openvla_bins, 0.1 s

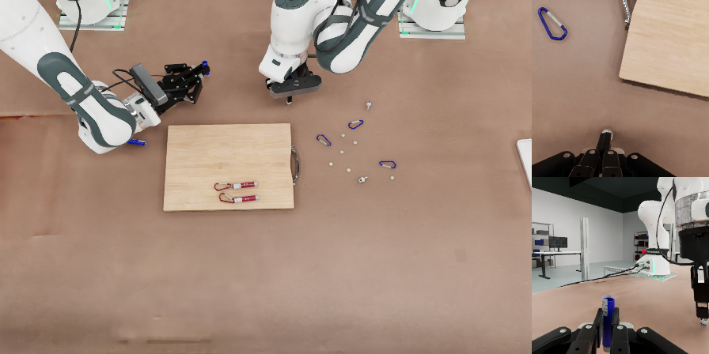R -166 -289 1090, 78 -59 19, 62 75 -24, 13. L 64 -222 1129, 2 41 91, -98 17 -6, 2. Camera 1030, 0 -32 -95

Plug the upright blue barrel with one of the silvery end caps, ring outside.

128 128 128 128 128 128 0 128 126 121 128 128 128 0
